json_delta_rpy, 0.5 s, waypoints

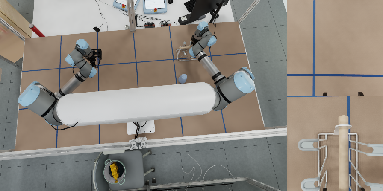R 629 -561 181, -1 0 -100, -100 1 1, 54. L 490 346 303, 0 0 -100, -100 1 0, 50. Camera -160 -26 1645, 23 -2 -97, -9 -100 -1

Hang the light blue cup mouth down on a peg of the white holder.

{"right": {"position": {"x": -33.9, "y": 14.9, "z": 50.8}, "rotation": {"roll": -0.1, "pitch": 0.1, "yaw": 7.5}, "grip": 1.00}}
